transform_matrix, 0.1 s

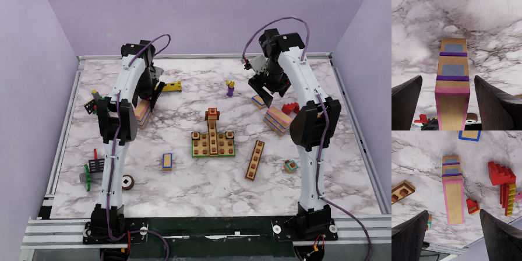R 424 -236 139, 8 -3 -100, 62 -78 7, 65. L 457 240 53, 1 1 -100, -34 -94 -1, 65. Camera -166 52 944, 50 -1 -87, -1 -100 0
right matrix: 0.779 0.622 0.081 0.424 0.625 -0.780 -0.028 -0.236 0.046 0.072 -0.996 0.139; gripper: 0.065
left matrix: 0.941 -0.338 0.008 0.457 -0.338 -0.941 0.009 0.240 0.004 -0.011 -1.000 0.053; gripper: 0.065

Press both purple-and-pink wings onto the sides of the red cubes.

right matrix: 0.772 0.636 0.001 0.421 0.636 -0.772 -0.007 -0.242 -0.004 0.006 -1.000 0.121
left matrix: 0.938 -0.346 -0.019 0.452 -0.346 -0.938 0.001 0.238 -0.018 0.006 -1.000 0.057
